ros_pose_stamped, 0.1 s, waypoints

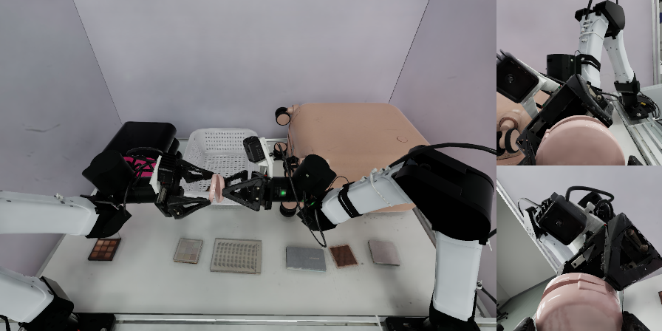R 196 54 293, -22 95 24, 79 31 -53, 57. L 192 89 299, -6 -99 11, -98 3 -20, 58. Camera -166 0 682, 75 1 -67, 1 -100 0
right_pose: {position: {x: 0.1960, y: 0.0536, z: 0.2926}, orientation: {x: -0.506, y: -0.354, z: -0.296, w: 0.729}}
right_gripper: {position: 0.0572}
left_pose: {position: {x: 0.1925, y: 0.0893, z: 0.2989}, orientation: {x: 0.407, y: -0.529, z: 0.563, w: 0.487}}
left_gripper: {position: 0.0579}

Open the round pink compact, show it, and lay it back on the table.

right_pose: {position: {x: 0.1933, y: 0.0524, z: 0.2967}, orientation: {x: -0.500, y: -0.360, z: -0.293, w: 0.731}}
right_gripper: {position: 0.0429}
left_pose: {position: {x: 0.1886, y: 0.0948, z: 0.3040}, orientation: {x: 0.367, y: -0.555, z: 0.505, w: 0.551}}
left_gripper: {position: 0.0533}
